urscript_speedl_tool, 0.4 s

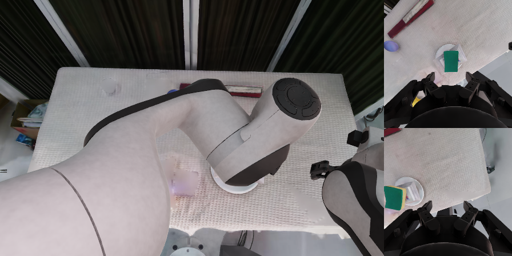R 362 640 95, 0 100 0, 93 0 -37, 85. L 138 613 155, -1 100 0, 79 1 -61, 85. Camera 831, -1 93 36, 100 1 0

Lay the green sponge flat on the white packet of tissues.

speedl(in_tool([0.000, 0.000, 0.000, 0.00, 0.00, 0.00]), a=5) # right
rq_move(1) # right
speedl(in_tool([-0.007, -0.001, -0.024, 0.00, 0.00, 0.00]), a=5) # left
rq_move(0) # left
